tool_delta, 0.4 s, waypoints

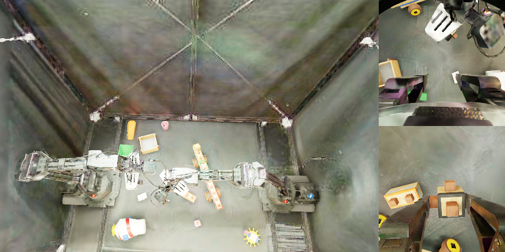R -59 1152 215, -8 99 -8, -76 -1 65, 42. L -196 1013 244, 30 95 1, 2 1 -100, 50. Camera 1244, 1 90 44, 100 -2 0

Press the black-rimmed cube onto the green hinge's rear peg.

R415485450512501449458 L500500500500500500501
